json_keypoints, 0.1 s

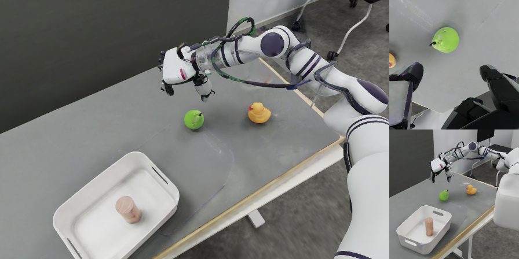R 407 -289 159, 3 -24 -97, 99 15 0, 81, tips 33 15 152, 32 122 160, 2 70 89, -16 71 84, -36 71 81. Camera 204 180 753, 20 -51 -84, -94 -35 -1
{"arm": {"points": [402.7, -259.8, 275.8, 356.8, -296.5, 159.5, 456.8, -281.2, 159.2], "thumb": [32.7, 14.8, 151.9], "index": [32.3, 122.4, 160.1], "middle": [2.1, 69.9, 89.4], "ring": [-16.5, 70.5, 84.4], "little": [-35.9, 70.7, 80.8]}}

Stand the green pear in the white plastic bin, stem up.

{"arm": {"points": [385.9, -257.5, 258.3, 342.5, -315.3, 148.3, 444.7, -280.0, 142.6], "thumb": [32.8, 14.4, 151.8]}}
